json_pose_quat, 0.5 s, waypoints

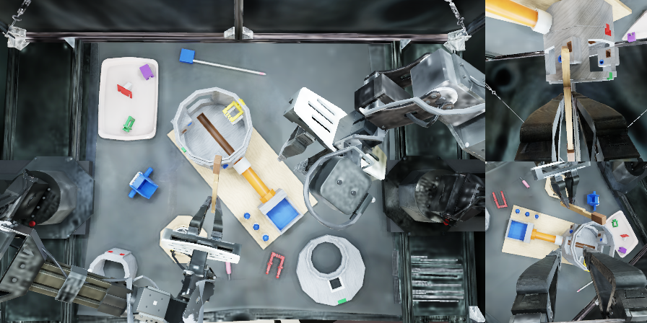R 54 -76 377, -29 50 -81, 54 79 30, 25. L -10 54 182, 86 -18 -48, 20 98 0, 7. Camera 7 6 846, 10 -2 -99, 0 -100 2
{"right": {"position": [0.054, -0.076, 0.377], "rotation": [0.213, -0.240, -0.922, -0.218], "gripper": 0.025}, "left": {"position": [-0.010, 0.054, 0.182], "rotation": [0.505, 0.089, 0.857, -0.051], "gripper": 0.007}}

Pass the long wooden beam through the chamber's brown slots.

{"right": {"position": [-0.008, -0.033, 0.415], "rotation": [0.325, -0.159, -0.920, -0.148]}, "left": {"position": [-0.023, 0.009, 0.252], "rotation": [0.721, 0.198, 0.659, -0.086], "gripper": 0.000}}
